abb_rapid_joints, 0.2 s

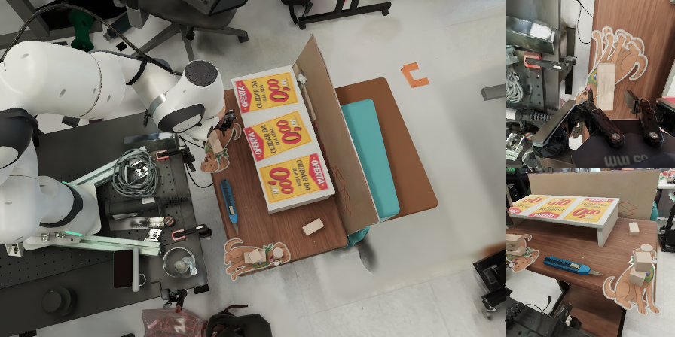R joints 1 6 15 -144 -6 149 100, 445 132 95, -1 0 -100, 99 16 -2, 55. Camera 459 -324 1159, 7 30 -95, 98 -21 1
MoveAbsJ [0.7,6.5,15.1,-143.6,-5.6,149.2,99.8], vmax, fine, tool0;
g_MoveTo 54.6;

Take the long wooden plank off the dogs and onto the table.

MoveAbsJ [0.7,6.5,15.0,-143.6,-5.5,149.2,99.8], vmax, fine, tool0;
g_MoveTo 53.8;
